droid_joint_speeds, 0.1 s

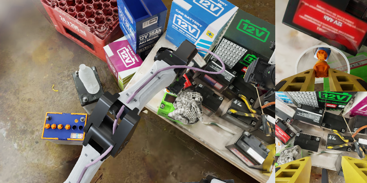R joints -25 84 88 -69 0 0, 301 -351 324, 37 -17 -92, -42 -91 0, 38. L joints -43 139 117 -55 0 0, 385 -143 107, 16 -15 -98, -68 -73 0, 17. Camera 69 0 892, 35 -2 -94, -6 -100 0

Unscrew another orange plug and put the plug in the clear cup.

[0.00, 0.00, 0.00, 0.00, 0.00, 0.00, 0.61, 0.00, 0.01, 0.00, 0.01, 0.00, 0.00, 0.90]
